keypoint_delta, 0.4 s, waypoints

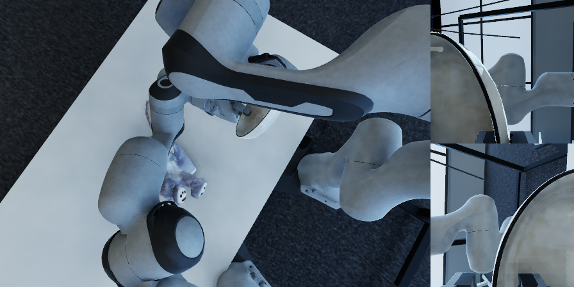R 133 511 165, 73 54 -41, -47 84 27, 30. L 92 677 184, 85 -24 -46, 21 97 -11, 7. Camera 918, 1 99 14, 100 -1 0

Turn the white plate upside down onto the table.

R501500499485526509514475493 L500502500498489502501504500
